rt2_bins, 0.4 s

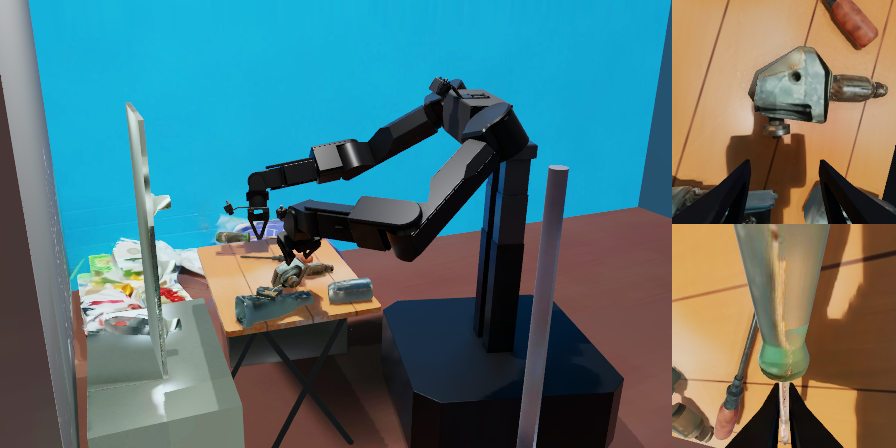R 594 -209 57, 0 28 -96, 0 -96 -28, 7. L 496 103 107, 8 -43 -90, -88 -45 13, 52. Camera 591 1778 817, -11 -93 -34, -99 12 0

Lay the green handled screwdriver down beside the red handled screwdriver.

0 131 132 127 132 128 120 255 128 128 128 128 128 128 119
